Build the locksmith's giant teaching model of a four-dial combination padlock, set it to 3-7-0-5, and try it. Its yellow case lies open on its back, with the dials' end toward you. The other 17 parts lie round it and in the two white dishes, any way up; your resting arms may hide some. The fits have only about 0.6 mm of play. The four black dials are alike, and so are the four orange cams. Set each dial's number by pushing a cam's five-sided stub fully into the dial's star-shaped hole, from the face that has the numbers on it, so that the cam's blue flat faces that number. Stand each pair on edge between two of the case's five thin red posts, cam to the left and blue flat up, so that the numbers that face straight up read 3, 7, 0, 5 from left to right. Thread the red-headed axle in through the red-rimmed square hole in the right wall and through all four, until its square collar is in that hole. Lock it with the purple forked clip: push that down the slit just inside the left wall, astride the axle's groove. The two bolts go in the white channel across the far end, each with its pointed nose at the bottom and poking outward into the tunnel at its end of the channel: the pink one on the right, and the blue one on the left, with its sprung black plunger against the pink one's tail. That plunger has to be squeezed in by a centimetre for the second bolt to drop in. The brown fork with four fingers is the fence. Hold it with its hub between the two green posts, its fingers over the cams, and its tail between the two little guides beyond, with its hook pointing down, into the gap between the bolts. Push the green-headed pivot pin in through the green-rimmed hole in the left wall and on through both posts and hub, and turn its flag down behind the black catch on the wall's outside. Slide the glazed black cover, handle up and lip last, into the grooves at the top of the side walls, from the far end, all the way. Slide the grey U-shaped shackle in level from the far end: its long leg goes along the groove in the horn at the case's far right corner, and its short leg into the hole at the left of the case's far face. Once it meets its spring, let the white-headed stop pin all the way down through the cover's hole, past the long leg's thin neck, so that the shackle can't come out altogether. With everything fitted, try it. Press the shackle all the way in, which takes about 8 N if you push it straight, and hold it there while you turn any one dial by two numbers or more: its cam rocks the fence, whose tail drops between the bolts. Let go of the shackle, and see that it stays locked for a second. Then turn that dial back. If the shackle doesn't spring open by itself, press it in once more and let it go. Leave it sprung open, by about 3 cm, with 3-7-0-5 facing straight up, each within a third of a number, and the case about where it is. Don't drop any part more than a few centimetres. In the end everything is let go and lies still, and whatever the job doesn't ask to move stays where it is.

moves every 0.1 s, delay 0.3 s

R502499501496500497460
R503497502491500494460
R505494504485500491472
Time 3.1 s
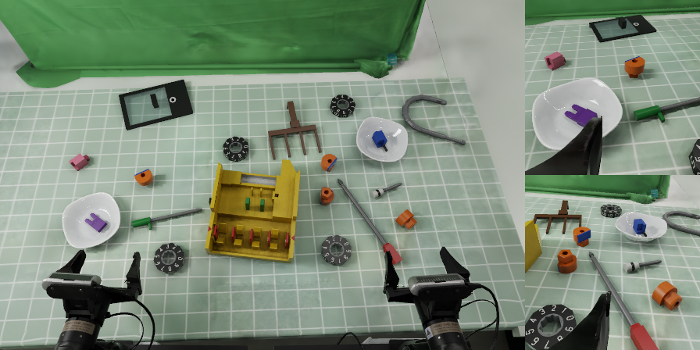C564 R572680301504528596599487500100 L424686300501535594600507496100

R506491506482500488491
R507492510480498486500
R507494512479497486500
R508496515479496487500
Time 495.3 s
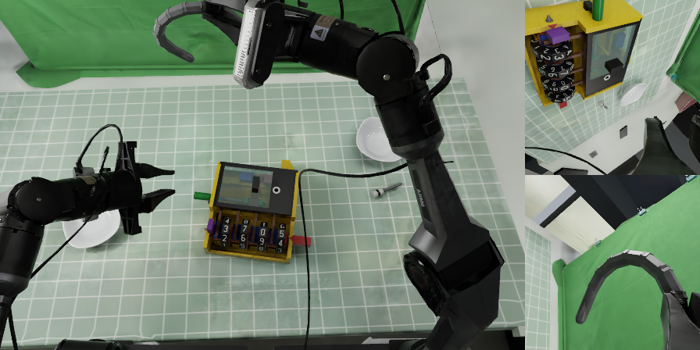C564 R478585351413504549525418551013 L461651320555570545504444583026

R490529527493501502490 L481513503508505515500
R493518518495501502490 L485510502506503511500
R497509510496501502490 L483511502507504514500
R501503504495501503490 L479513503509506517500
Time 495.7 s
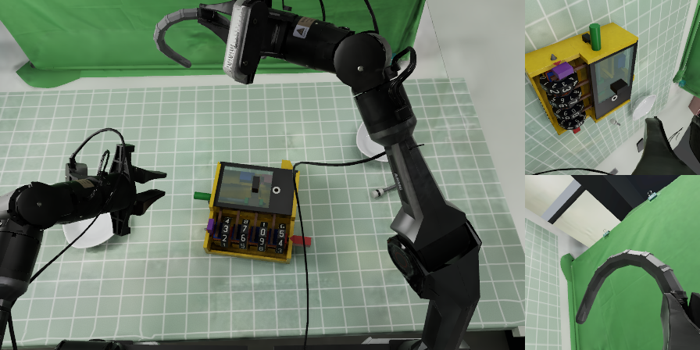C564 R475597362413509549525423559013 L455655321547574548519438576026

R509489491497501504490 L477514503509508519500
R514480480498501504490 L477513502509508519500
R516473474499501505490 L480511502507507517500
R518465469501501505490 L481510502507507516500
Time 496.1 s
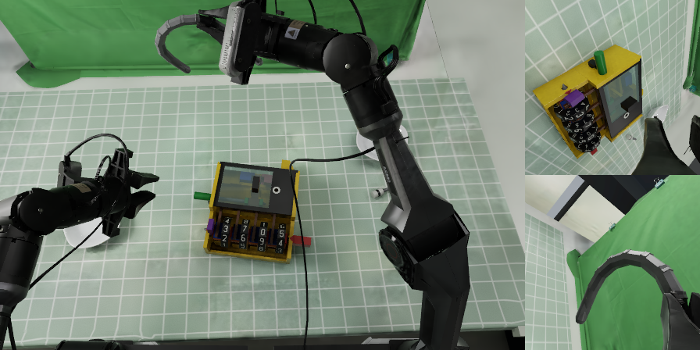C564 R474601364414512549526426562013 L450658321540576551534436569026

R519464468500501506490 L481510502507507516500
R519467469499501505490 L481510501507507516500
R517474481496501507490 L479510501507508518500
R515480492492501509490 L476511500507509521500
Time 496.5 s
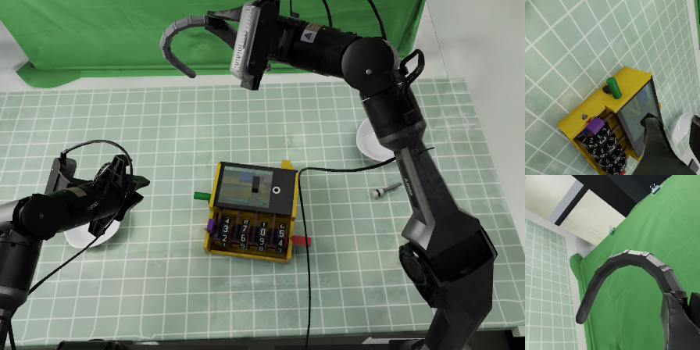C564 R479593356414509550528427563013 L444661321532578553550438561026

R510496512487502511490 L476510500507510522500
R506505526485503512490 L476510500507510521500
R502509527487502511490 L481508501505508517500
R500517530486502509490 L482507500504508516500
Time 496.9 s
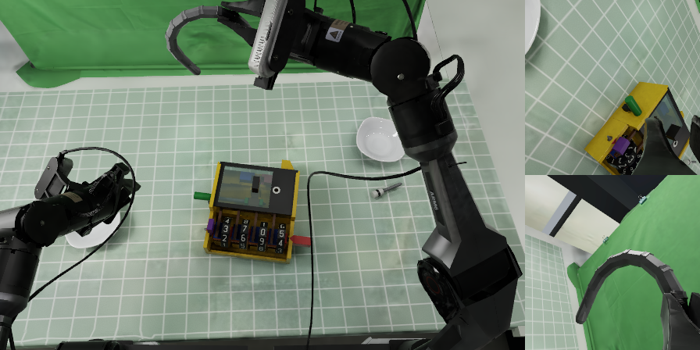C564 R485586353415506552536434566013 L438664321522580556567446551026

R501520532485503509490 L483507500504508516500
R502519530486503509490 L483506500504507516500
R501523529486503508490 L483506500504507516500
R500526529487502507490 L483506500504508516500
